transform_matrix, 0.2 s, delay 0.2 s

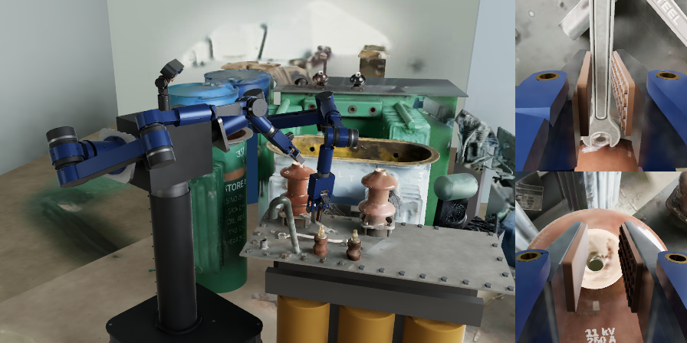R 325 325 258, 21 69 -70, 96 -28 0, 19. L 445 283 68, -15 5 -99, -33 -94 0, 12. Base. Head 39 41. Camera 1397 -1053 844, -64 69 -34, 73 68 0
right matrix: 0.197 0.959 0.205 0.325 0.669 -0.285 0.687 0.325 0.717 0.002 -0.697 0.258; gripper: 0.019
left matrix: 0.931 -0.333 -0.152 0.445 -0.328 -0.943 0.054 0.283 -0.162 0.000 -0.987 0.068; gripper: 0.012
base: 0.000 0.000 0.000
head: 0.678 0.722

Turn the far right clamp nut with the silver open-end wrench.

right matrix: 0.204 0.958 0.200 0.325 0.677 -0.286 0.678 0.325 0.707 -0.002 -0.707 0.256
left matrix: 0.950 -0.269 -0.155 0.460 -0.266 -0.963 0.045 0.283 -0.162 -0.001 -0.987 0.070; gripper: 0.000
